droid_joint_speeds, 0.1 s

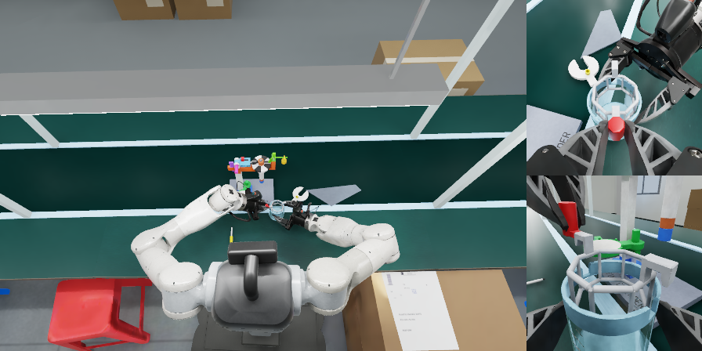R joints -32 -36 -25 -82 63 -37 12, 417 -100 85, 49 83 -26, 86 -50 0, 72. L joints 44 -50 -25 -101 -36 42 -30, 406 -40 158, 16 -68 -72, -97 -25 2, 13. Camera -152 -30 1395, 50 0 -86, -2 -100 -1

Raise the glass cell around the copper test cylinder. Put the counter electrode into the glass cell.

[0.00, 0.00, 0.00, 0.00, 0.00, 0.00, 0.00, 0.63, 0.08, -0.03, 0.06, 0.09, 0.06, -0.14, 0.03, 1.00]
